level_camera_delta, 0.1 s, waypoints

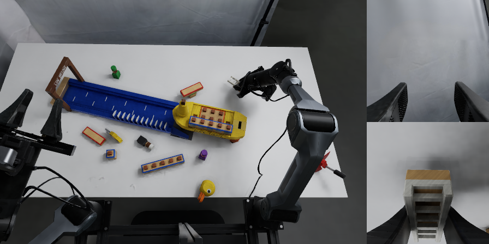R 256 801 504, -39 86 33, -62 3 -78, 31. L -252 369 191, 27 -18 95, 94 28 -21, 47. Camera 851, 2 92 38, 100 -2 0

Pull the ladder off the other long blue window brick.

R504513494497500499469 L514533524487498507501
